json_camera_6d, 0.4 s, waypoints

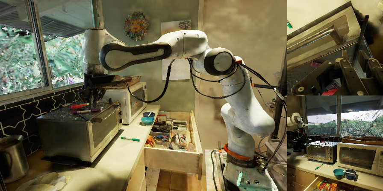R -249 50 688, -19 88 43, -68 19 -71, 25. Camera 517, -4 -97 -23
{"arm": {"position": [-0.249, 0.050, 0.688], "rotation": [0.707, 0.429, -0.562, -0.680, 0.194, -0.707], "gripper": 0.025}}

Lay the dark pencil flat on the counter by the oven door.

{"arm": {"position": [-0.278, 0.058, 0.685], "rotation": [0.667, 0.442, -0.599, -0.721, 0.185, -0.667], "gripper": 0.025}}
